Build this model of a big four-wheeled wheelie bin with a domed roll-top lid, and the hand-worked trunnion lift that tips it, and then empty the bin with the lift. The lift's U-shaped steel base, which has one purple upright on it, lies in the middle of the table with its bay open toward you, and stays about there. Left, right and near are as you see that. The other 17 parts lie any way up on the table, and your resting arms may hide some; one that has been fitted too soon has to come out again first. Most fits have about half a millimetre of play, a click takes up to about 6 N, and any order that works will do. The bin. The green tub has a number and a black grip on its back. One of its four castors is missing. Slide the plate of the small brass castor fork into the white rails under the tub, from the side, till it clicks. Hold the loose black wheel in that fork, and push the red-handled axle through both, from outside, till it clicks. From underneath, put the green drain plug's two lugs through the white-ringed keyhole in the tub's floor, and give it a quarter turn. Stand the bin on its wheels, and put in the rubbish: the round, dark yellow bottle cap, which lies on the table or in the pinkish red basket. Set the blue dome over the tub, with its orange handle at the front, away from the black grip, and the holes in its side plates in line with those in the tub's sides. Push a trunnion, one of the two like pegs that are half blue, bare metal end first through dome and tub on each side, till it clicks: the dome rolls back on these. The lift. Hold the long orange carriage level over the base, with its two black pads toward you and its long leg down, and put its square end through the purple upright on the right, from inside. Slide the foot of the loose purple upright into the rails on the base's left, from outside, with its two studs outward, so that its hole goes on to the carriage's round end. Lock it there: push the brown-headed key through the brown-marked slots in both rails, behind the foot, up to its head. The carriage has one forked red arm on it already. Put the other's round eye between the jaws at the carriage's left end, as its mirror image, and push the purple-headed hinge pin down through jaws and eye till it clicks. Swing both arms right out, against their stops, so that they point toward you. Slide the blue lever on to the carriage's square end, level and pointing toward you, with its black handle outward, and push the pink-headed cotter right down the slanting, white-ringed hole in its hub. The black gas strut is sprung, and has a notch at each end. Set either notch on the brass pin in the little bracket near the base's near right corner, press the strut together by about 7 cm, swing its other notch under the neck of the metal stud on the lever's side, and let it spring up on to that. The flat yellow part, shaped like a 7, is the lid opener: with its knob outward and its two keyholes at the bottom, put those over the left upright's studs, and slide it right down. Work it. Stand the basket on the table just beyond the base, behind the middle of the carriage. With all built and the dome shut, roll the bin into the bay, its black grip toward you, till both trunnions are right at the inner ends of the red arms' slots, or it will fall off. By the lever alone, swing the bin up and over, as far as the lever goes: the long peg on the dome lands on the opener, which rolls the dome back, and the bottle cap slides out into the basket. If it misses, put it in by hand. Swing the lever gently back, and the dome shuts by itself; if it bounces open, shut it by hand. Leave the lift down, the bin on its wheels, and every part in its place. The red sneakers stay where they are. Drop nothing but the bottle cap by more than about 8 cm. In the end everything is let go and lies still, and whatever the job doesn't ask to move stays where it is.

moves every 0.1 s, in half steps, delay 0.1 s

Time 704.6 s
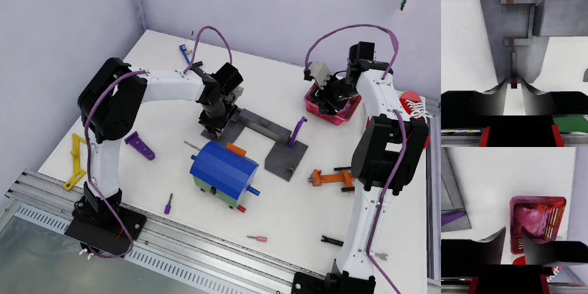C559 R584686401467583545556479580038 L499698386519595526585498447032

R497518497
R498506501
R499496503
R499496503
R501496502
R501496502
R499496503
R501496502
R499496503
R499496503
R501496502
R501496502
R499496503
R499496503
R501496502
R499496503
R501496502
R499496503502500499462
